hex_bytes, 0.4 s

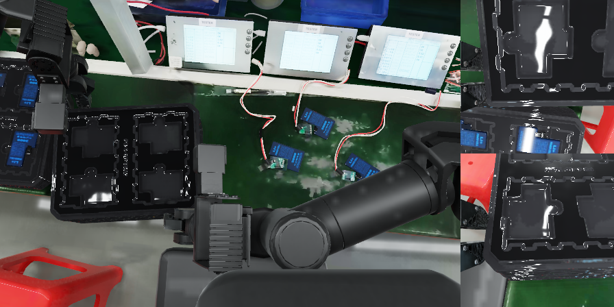R -95 737 48, -39 91 13, 92 39 4, 16. L -316 737 276, -20 98 -9, -98 -20 -3, 16. Camera 844, 0 97 23, 100 0 0

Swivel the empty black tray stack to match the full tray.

86F83F7F07BB7CD72DD9D84985580F87986074AD92
